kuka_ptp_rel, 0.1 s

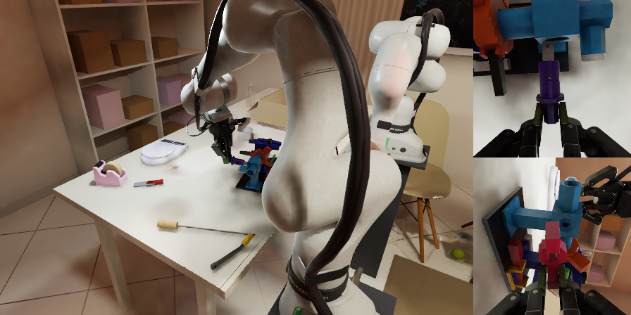R joints 89 44 -2 -108 -84 98 57, 282 72 93, 99 -6 -14, 15 11 98, 13. L joints -33 25 0 -111 -14 126 146, 470 137 104, -23 -8 -97, -22 98 -3, 18. Camera -104 936 642, 49 -73 -48, -83 -55 -1

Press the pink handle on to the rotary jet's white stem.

R: PTP_REL {A1 0.06, A2 0.53, A3 -0.29, A4 0.28, A5 -0.27, A6 -0.36, A7 0.93}
R: GRIP(0.4)
L: PTP_REL {A1 0.70, A2 0.05, A3 -0.70, A4 0.12, A5 0.41, A6 0.01, A7 -0.16}
L: GRIP(0.0)
